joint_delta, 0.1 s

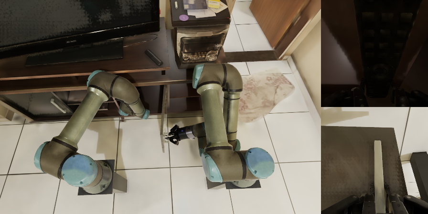R joints 90 -6 141 -233 -42 -79, 263 -13 226, 8 75 -66, -99 11 1, 17. L joints 67 1 79 -210 -74 -18, 749 255 83, 66 2 -75, -3 100 0, 40. Camera -129 24 1408, 46 0 -89, -4 -100 -2

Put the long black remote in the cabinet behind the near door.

R500500500500500500483 L511566388544493509460
